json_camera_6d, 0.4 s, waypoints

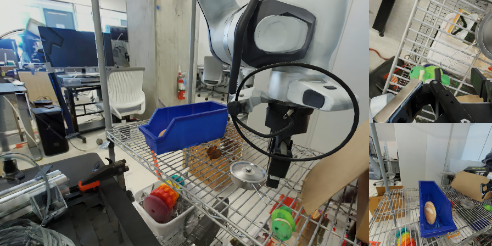R 188 114 405, -4 93 36, 39 -32 86, 44. Camera 333, 3 -94 -35
{"arm": {"position": [0.188, 0.114, 0.405], "rotation": [-0.922, -0.175, 0.346, 0.385, -0.323, 0.865], "gripper": 0.044}}

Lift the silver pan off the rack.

{"arm": {"position": [0.189, 0.115, 0.417], "rotation": [-0.698, -0.266, 0.665, 0.715, -0.217, 0.664], "gripper": 0.045}}
